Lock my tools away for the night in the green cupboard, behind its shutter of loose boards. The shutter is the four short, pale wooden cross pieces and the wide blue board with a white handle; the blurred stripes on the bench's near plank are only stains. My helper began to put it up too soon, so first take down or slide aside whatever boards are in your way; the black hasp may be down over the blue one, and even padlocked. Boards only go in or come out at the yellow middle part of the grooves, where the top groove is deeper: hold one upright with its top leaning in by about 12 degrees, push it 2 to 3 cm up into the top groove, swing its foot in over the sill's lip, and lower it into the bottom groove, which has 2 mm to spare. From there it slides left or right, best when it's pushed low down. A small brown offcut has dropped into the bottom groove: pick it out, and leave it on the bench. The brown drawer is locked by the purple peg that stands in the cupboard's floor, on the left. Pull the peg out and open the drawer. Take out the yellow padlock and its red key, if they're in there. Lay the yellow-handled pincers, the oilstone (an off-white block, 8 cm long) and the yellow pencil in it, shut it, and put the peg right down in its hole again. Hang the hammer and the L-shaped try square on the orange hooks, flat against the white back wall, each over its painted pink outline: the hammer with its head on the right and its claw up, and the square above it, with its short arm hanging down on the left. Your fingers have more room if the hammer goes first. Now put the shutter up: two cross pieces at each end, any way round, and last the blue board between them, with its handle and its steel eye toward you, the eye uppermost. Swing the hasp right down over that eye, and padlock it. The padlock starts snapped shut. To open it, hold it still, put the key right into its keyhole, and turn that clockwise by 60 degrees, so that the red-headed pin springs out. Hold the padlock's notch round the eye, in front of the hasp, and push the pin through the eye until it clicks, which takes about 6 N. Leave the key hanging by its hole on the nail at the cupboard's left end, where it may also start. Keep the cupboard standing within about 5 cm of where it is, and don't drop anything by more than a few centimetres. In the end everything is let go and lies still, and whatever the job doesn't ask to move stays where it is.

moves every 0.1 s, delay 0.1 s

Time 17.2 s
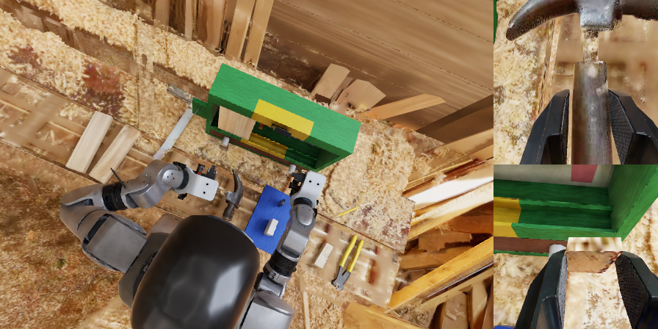C574 R574692293529556577595492470033e543674219 L507694279560580501473521406026e440665264

R536520481480502510490 L519486501517502490490
R536519481480503510490 L519486500517501490490
R536519481480503510490 L520487500516502490490
R536518480481503510490 L520487500516502490490e507509490
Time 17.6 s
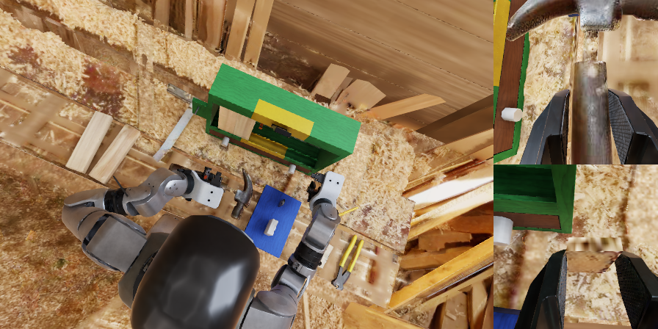C574 R586699287523576561596494471033e555668223 L513690280568572513474540412026e441666263

R523518486487503507490 L520486501516502490490e507509489
R511516493494502504490 L520486503517501490490
R504513500 L519487502517502491490
R504509502 L521487501516503490490
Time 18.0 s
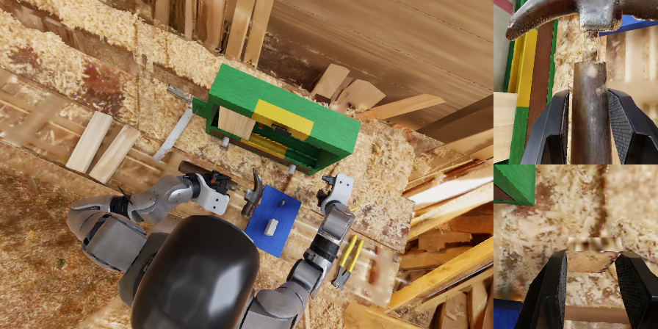C574 R592706283518586548595497471033e561663226 L519687280575562523477557421026e443669260

R505507504502501500514 L523486501516503489490
R506505505 L523485501516503489490
R507505505501502500496 L522486501516503490490
R507502507502502499488 L522485501516503490490e512507496
